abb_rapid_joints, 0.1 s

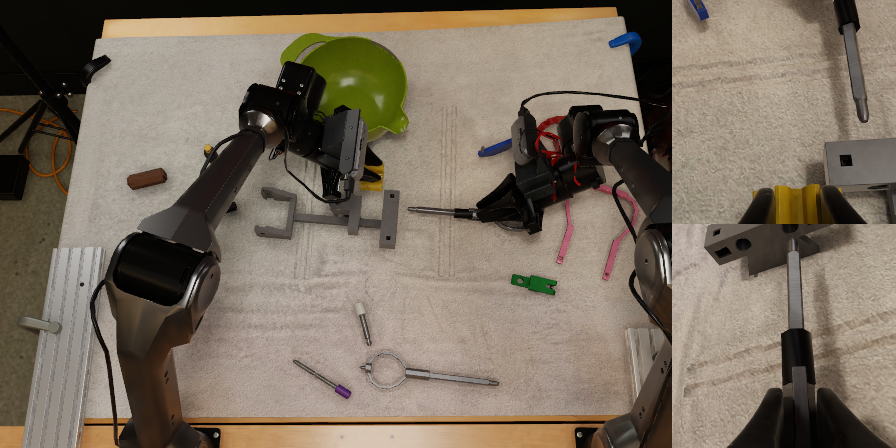R joints 2 118 -74 62 -55 -75, 353 -148 41, -13 82 -55, 91 -11 -39, 14. L joints -18 120 -90 52 43 72, 411 24 73, -6 -71 -71, -99 12 -3, 19. Camera -33 17 968, 37 6 -93, 0 -100 -7
T_ROB_R: MoveAbsJ [2.4,118.1,-74.5,62.3,-55.3,-74.8], vmax, fine, tool0;
T_ROB_R: g_MoveTo 13.6;
T_ROB_L: MoveAbsJ [-18.2,120.0,-90.2,52.4,43.2,72.2], vmax, fine, tool0;
T_ROB_L: g_MoveTo 18.6;

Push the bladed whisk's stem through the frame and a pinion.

T_ROB_R: g_MoveTo 0.0;
T_ROB_L: MoveAbsJ [-18.4,120.9,-88.8,50.9,43.0,71.4], vmax, fine, tool0;
T_ROB_L: g_MoveTo 0.0;
